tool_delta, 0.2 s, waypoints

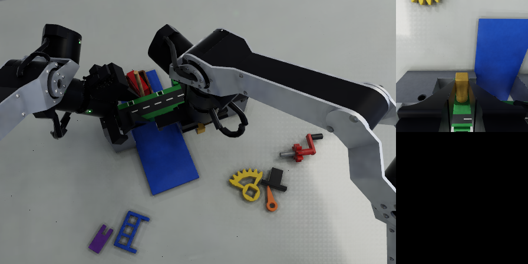R 1 550 275, -7 99 14, -93 -1 -37, 18. L -117 548 303, 59 77 24, -38 1 92, 54. Camera 636, 0 91 42, 100 0 0

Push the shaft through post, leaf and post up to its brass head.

R496501501499497500482 L500500500500500500460
